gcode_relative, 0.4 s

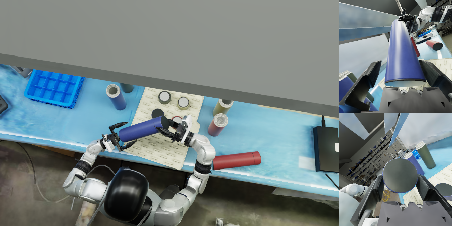R 316 -9 243, 15 99 5, 76 -8 -64, 61. L 260 115 159, 60 -77 23, -61 -62 -49, 84. Camera 53 -124 1328, 28 9 -96, 30 -95 0

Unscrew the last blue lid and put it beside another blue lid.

T1 G91 G1 X-0.6 Y0.8 Z-1.7 A-0.5 B-2.5 C-1.8 S21.0
T2 G91 G1 X-25.3 Y32.6 Z-11.5 A0.1 B0.2 C0.1 S84.8
